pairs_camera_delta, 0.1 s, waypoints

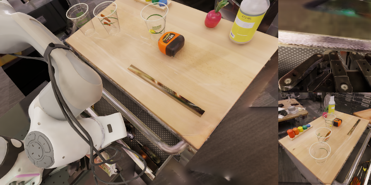R -37 118 592, 42 6 90, -81 -43 40, 15. Camera 451, -20 -46 -86

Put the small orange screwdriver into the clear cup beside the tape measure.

position x=+3 y=+0 z=+0 rotation rx=-0.2 ry=+0.2 rz=+0.0 grip=-15
